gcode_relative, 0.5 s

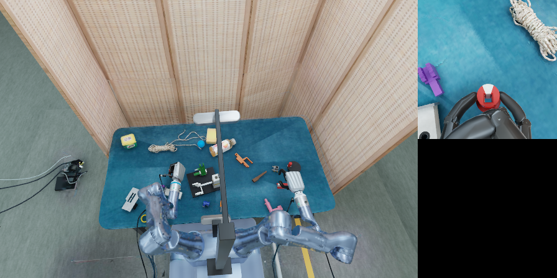R 320 -364 194, 36 72 -59, 85 0 52, 30, tips -31 98 112, -51 121 134, -52 87 95, -55 85 65, -70 83 53. L 462 241 80, 36 43 -82, 83 -54 8, 29, tips 21 100 116, 44 119 138, 38 76 82, 48 74 63, 62 70 51. Camera -181 36 1406, 54 -2 -84, -6 -100 -1

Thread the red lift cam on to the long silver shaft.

T1 G91 G1 X0.0 Y0.0 Z0.0 A0.0 B0.0 C0.0 S34.8
T2 G91 G1 X-27.1 Y-22.6 Z-5.0 A-17.4 B5.0 C7.0 S0.1
